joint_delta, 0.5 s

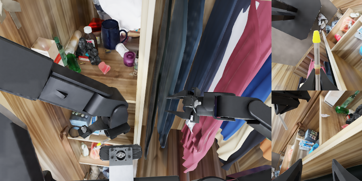R joints -103 79 78 -131 -80 31 28, 282 -151 494, 38 84 -39, 83 -12 55, 40. L joints -36 -170 61 127 -30 -19 55, 229 33 397, -5 8 -100, 88 47 -1, 6. Camera -85 -9 977, 66 -6 -75, -5 -100 3

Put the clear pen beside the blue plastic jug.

R546382512552616629389501 L500500500500500500500494
